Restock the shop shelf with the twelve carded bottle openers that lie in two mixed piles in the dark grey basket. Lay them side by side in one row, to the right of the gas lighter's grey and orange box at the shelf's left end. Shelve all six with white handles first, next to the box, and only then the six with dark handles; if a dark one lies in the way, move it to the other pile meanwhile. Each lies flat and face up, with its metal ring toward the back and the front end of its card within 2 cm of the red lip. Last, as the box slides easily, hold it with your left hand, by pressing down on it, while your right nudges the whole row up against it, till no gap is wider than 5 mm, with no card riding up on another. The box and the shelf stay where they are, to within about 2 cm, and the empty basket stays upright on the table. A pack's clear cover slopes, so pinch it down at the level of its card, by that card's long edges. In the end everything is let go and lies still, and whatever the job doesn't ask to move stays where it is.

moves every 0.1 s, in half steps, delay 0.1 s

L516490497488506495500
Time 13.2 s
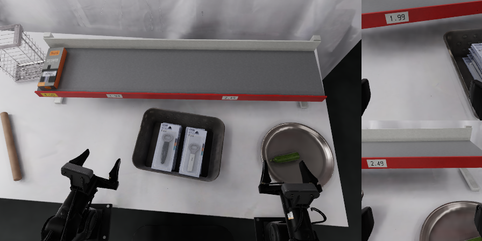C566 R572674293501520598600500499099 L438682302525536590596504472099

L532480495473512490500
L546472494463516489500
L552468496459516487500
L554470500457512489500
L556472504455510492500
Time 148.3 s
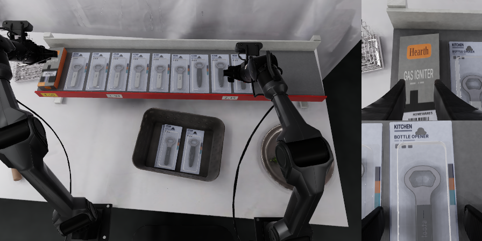C566 R554685375501589546600500498076 L381667387503584554600498496027

hold
R497480492
R495458486498498498500
R483454461
R471452438
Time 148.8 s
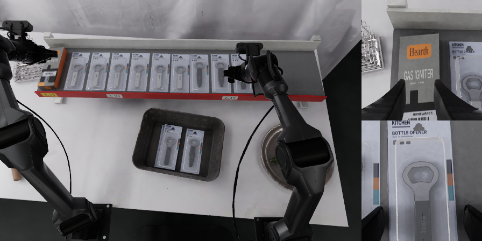C566 R554684374501590544600500497076 L381667387503584554600498496027

R464460425502500500500
R454476423
R448484432502504500500
R443486436
R461488459
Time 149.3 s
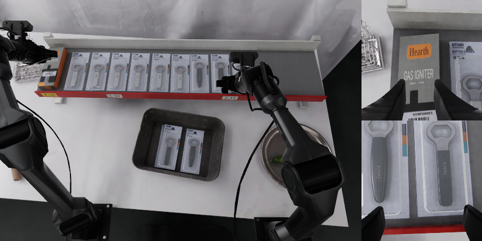C566 R545678359502590543600500496076 L381667387503584554600498496027

R459488461504502498506
R452490456502504498506
R444490446
R459490459
R460494457500504498500
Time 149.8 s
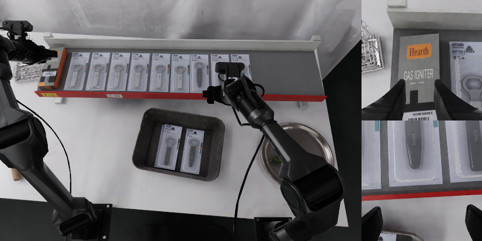C566 R534677350503590544600500494081 L381667387503584554600498496027

R456494451
R445496440
R460494455
R462494457500504498505
R458494453500506498505
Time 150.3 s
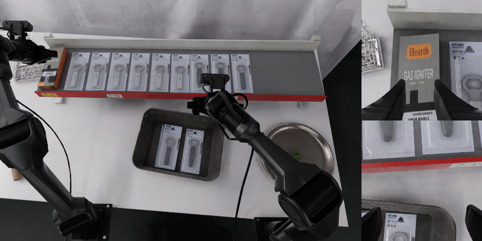C566 R523677341503590544600500493082 L381667387503584554600498496027

R447494444500506498500
R462494457
R464498457502504498500
R458500453502504496500
R449504444502506496500
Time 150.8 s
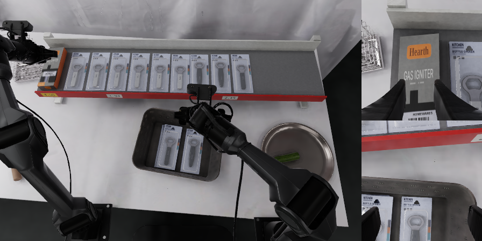C566 R513677332504589545600500491085 L381667387503584554600498496027

R465502459
R463512463
R459518461500506496500
R448522452500506496500
R461512465
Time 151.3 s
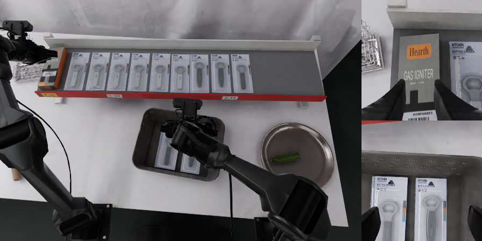C566 R505679323505589545599500489085 L381667387503584554600498496027

R463516467
R459524465504506498500
R455530461504506498500
R463522469
R472520476
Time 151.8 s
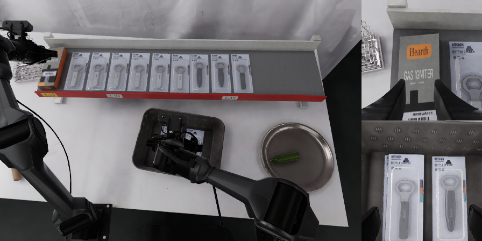C566 R493687313506589545599499487085 L381667387503584554600498496027

R479518484
R479518486502504498500
R479516488
R481512489
R485506491
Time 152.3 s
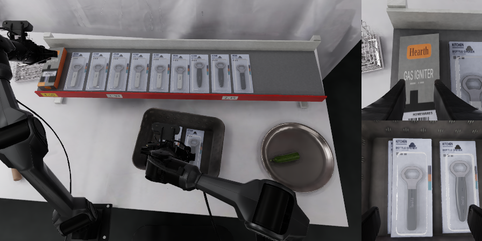C566 R489692309508589544599499485085 L381667387503584554600498496027

R487504493
R486504495
R486504495
R486504495
R490500497
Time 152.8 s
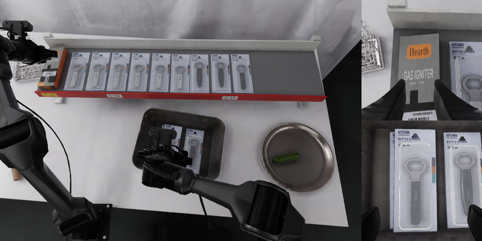C566 R487694307509589544599498485085 L381667387503584554600498496027

R492496501
R494494502
R494494502
R494494502
R496494502
R498494502
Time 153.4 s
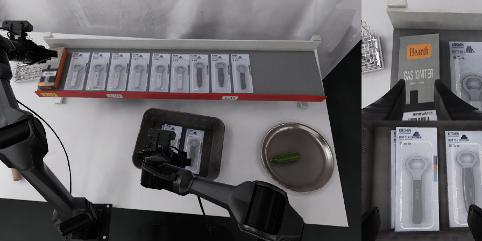C566 R487695307509589545599498484085 L381667387503584554600498496027

R498496502
hold
hold
hold
hold
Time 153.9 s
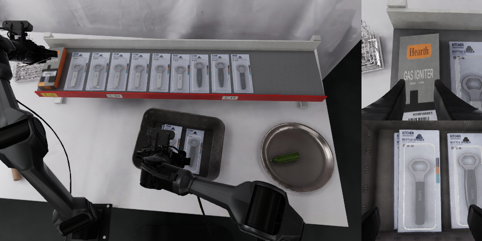C566 R486694307508589545599499485085 L381667387503584554600498496027

R503524514500502500500
R504546528
R503564536500504500500
R507572542
R511578533
R512584525
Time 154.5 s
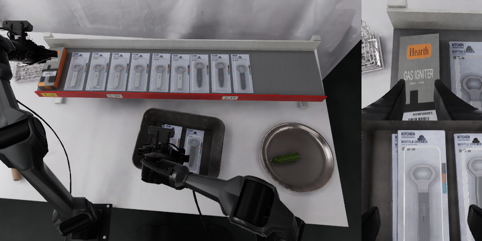C566 R486704312509589546599498484085 L381667387503584554600498496027

R509566515
R509548507
R506524504
R508512501
R510508501
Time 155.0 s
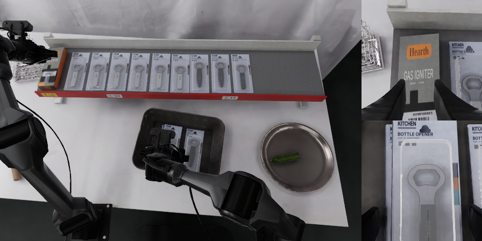C566 R485714315508589546599499484085 L381667387503584554600498496027

R510508501
R510508501
R512508499
R510506499500502498494
R506504500500502500494
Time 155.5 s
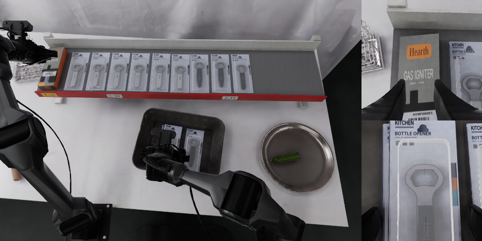C566 R486714315509589546599499483084 L381667387503584554600498496027

R502500500500500500488
R502500500500500500488
R502500500500500500488
R502500500500500498488
R502500500500500498488
